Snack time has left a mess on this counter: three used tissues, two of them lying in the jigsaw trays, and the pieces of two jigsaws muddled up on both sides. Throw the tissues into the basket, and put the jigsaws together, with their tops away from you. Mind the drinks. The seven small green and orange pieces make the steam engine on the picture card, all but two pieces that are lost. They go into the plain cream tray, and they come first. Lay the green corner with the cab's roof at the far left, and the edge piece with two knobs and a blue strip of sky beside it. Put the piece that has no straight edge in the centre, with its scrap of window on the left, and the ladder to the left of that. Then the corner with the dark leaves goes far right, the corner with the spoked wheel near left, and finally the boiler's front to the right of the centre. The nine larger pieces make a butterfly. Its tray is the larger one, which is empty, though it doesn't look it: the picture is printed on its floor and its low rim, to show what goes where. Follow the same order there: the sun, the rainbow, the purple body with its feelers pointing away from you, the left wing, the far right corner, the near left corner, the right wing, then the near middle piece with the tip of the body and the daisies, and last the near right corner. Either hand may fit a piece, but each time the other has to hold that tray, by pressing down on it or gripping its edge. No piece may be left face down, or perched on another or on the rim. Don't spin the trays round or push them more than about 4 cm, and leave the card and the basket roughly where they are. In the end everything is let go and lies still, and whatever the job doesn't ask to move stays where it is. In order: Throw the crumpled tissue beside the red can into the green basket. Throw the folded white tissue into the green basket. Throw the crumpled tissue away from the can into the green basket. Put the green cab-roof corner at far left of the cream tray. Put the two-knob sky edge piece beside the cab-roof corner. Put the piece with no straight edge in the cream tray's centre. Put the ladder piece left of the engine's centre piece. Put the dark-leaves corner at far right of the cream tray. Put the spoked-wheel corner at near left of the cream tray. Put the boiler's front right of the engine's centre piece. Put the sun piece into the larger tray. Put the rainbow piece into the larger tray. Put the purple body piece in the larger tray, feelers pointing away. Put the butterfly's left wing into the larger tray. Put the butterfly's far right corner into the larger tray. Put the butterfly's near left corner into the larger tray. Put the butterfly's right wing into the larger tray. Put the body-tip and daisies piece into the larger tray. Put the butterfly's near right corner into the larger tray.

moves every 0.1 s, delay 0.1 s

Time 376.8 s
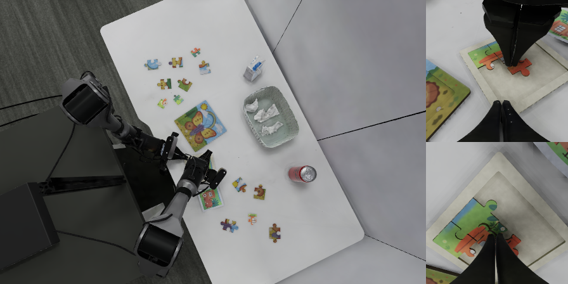C583 R489758253502600501444502417000 L476758264575560471464499407000

L499502500
L499502500
L499502500
R500497500 L499502500
R500495500 L499502500
R500492500 L499502500
R500489500 L499502500
R500487500 L499502500
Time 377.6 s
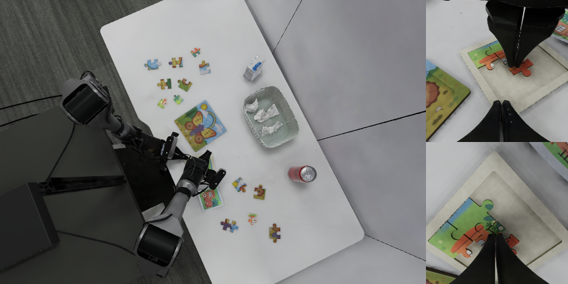C583 R489758252501600500444500417000 L476758264575560471464499407000

R501485503 L499502500
R502487505 L499502500
R503489506 L498502501
R502491506 L498502500
R502491506 L499502500
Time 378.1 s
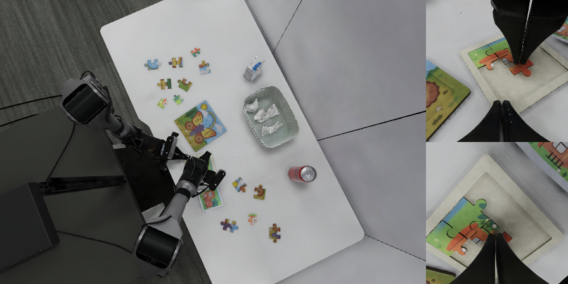C583 R488756252501600499444499417000 L476758264575560471464499407000

R502491506 L499502500
R503491506 L499502500
R502493505 L499502500
R501496503 L499502500
R500498501 L499502500
L499502500
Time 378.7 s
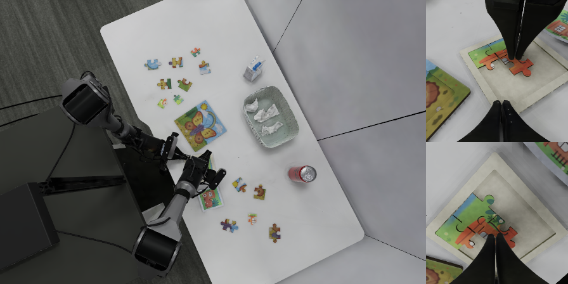C583 R489754253502600501444501417000 L476758264575560471464499407000

L499502500
L499502500
L499502500
R500497500 L499502500
R500495500 L499502500
R505494495499499500540 L499502500
R510495490499497500540 L499502500
R523497477498492501540 L499502500
R535499465497489501523 L499502500
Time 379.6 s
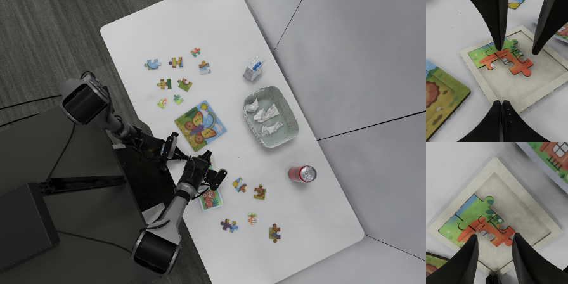C583 R493752250502600500449501414049 L476758264575560471464499407000

R546502451496485502509 L499502500
R551503444496483502500 L499502500
R554503440498482502500 L499502500
R555502440499482502500 L499502500
R555502440500481501500 L499502500
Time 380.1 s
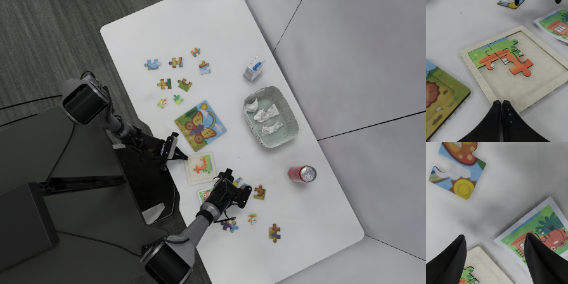C583 R514752230500600498466498406054 L476758264575560471464499407000

R555502441500480500500 L499502500
R551503447500480499500 L499502500
R546504452500481500500 L499502500
R532507465500485500500 L499502500
R522509475500489500500 L499502500
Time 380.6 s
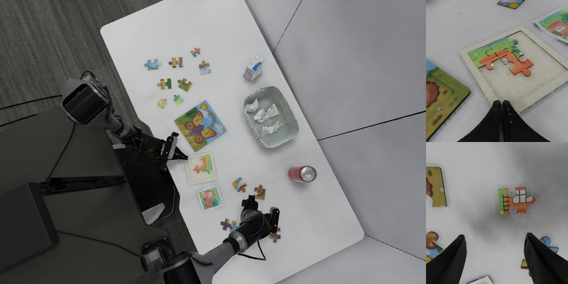C583 R535751209501600500490500400054 L476758264575560471464499407000

R510511487500494501500 L499502500
R505511495
R503509497 L499502500
R502506498 L499502500
R503505498 L499502500
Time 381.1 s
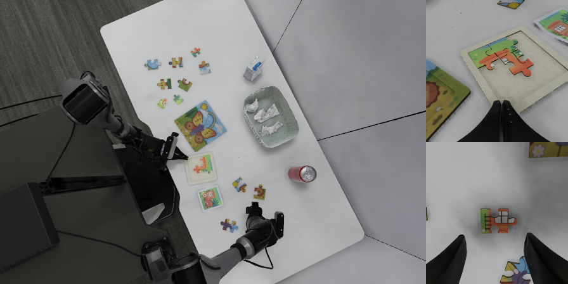C583 R536753206500600499496499400054 L476758264575560471464499407000

R503505498 L499502500
R503505499 L499502500
R503504499 L499502500
R502502500 L499502500
L499502500
L499502500
